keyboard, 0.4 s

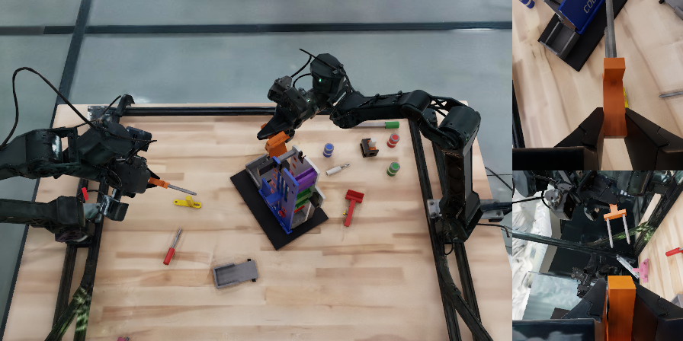R 6 805 470, -80 0 -59, -11 98 15, 12. L -232 819 366, 57 81 15, -31 38 -87, 13. Camera 1041, -1 90 43, 100 1 0

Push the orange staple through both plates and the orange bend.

R> a1 f4 s3 k1 l1 x12 L> x13
